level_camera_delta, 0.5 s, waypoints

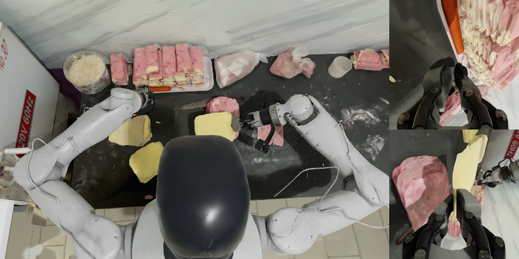R 147 941 351, -86 51 -8, -51 -86 -5, 3. L -187 988 511, 22 79 57, 17 -61 78, 0. Camera 1082, 0 94 34, 100 0 0

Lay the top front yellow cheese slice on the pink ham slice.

R693521529500516498497 L500500500500500500500
